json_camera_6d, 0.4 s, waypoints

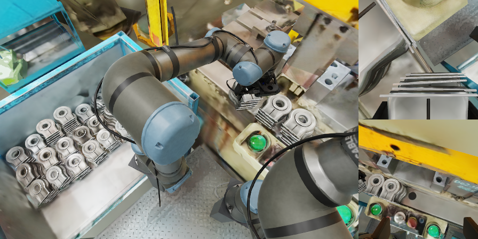R 545 -2 270, 23 2 97, 88 42 -21, 88. L 301 -93 912, 0 49 87, -99 12 -7, 88. Camera 1261, 1 -46 -89
{"right": {"position": [0.545, -0.002, 0.270], "rotation": [0.413, -0.907, -0.077, 0.882, 0.420, -0.213], "gripper": 0.088}, "left": {"position": [0.301, -0.093, 0.912], "rotation": [0.144, 0.865, -0.481, -0.990, 0.125, -0.072], "gripper": 0.088}}

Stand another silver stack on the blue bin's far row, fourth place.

{"right": {"position": [0.545, -0.002, 0.270], "rotation": [0.413, -0.908, -0.077, 0.882, 0.420, -0.213], "gripper": 0.088}, "left": {"position": [0.300, -0.092, 0.912], "rotation": [0.142, 0.864, -0.483, -0.990, 0.123, -0.072], "gripper": 0.046}}
